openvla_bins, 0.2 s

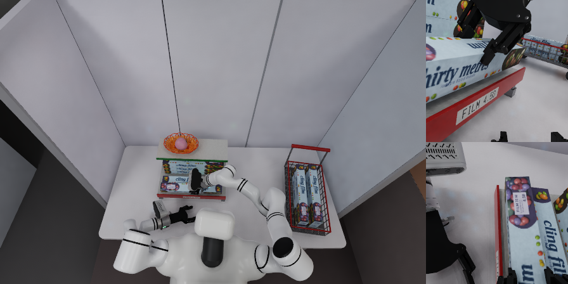R -112 238 1287, -51 32 80, 3 -92 39, 37. L -106 376 1310, 85 -11 51, 46 61 -64, 62. Camera 1329, 3 -57 -82

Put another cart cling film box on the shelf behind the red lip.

128 123 143 128 128 128 111 128 128 128 128 128 128 255
